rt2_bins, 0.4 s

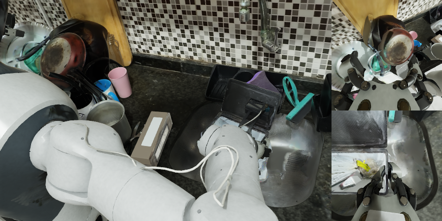R 380 -429 36, 69 -8 -72, -13 -99 -2, 6. L 357 445 335, 75 -31 -58, -39 -92 -1, 121. Camera -140 -598 731, 54 50 -68, 51 -83 -21

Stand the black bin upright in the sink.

0 128 128 125 128 128 128 255 128 128 128 128 128 128 0
